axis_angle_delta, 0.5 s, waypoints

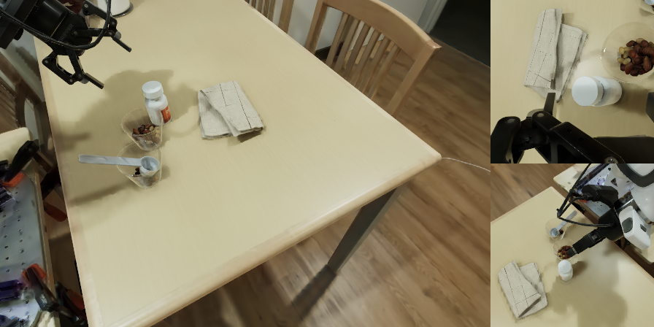R 392 143 158, 57 -33 -75, -82 -10 -57, 88. Camera 362 -431 495, 31 54 -78, 87 -50 0

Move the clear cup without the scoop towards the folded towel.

position: -2.4 0.6 -4.6; rotation: -0.78 0.10 0.62 29.2
